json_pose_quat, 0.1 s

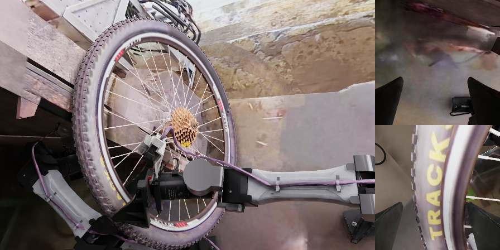R 84 211 500, 10 91 40, 77 18 -61, 87. L 285 476 314, 49 -1 -87, -3 -100 0, 87. Camera -70 -179 968, 48 37 -80, -12 -87 -47
{"right": {"position": [0.084, 0.211, 0.500], "rotation": [0.744, -0.510, -0.196, -0.385], "gripper": 0.087}, "left": {"position": [0.285, 0.476, 0.314], "rotation": [0.003, 0.968, -0.013, 0.252], "gripper": 0.087}}

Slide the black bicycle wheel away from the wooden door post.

{"right": {"position": [0.085, 0.225, 0.501], "rotation": [0.734, -0.516, -0.201, -0.393]}}
